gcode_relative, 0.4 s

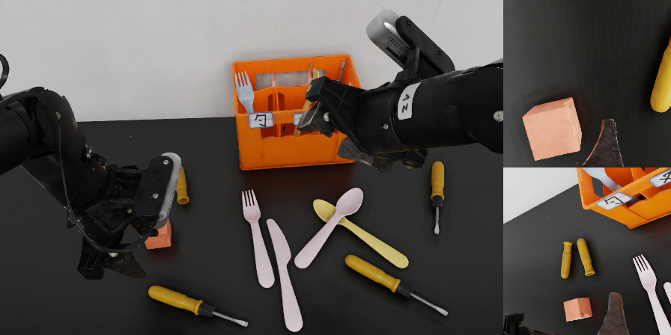R 372 -37 211, 56 46 -69, -11 -78 -62, 54. L 307 193 81, -4 -24 -97, -99 15 0, 53. Camera 22 38 557, 66 2 -75, -1 -100 -4

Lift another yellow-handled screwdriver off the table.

T1 G91 G1 X1.3 Y-0.8 Z0.3 A0.7 B0.4 C-0.8 S54.9
T2 G91 G1 X-11.6 Y-4.3 Z-6.5 A-0.4 B0.1 C-7.0 S56.1
